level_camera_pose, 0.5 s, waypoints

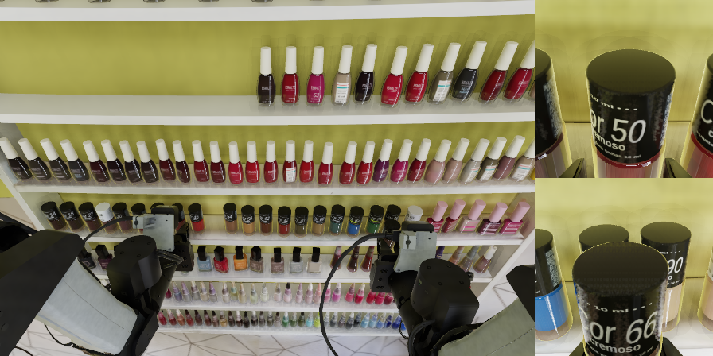R 222 463 366, 3 17 98, 100 0 -3, 28. L -196 481 424, 3 18 98, 100 0 -3, 33. Camera 505, -1 63 77, 100 1 0
R555616341503517598600500497028 L451620356503518598600500497033

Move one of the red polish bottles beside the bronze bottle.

R555616341502517598600500498017 L451620359503518598600501497020
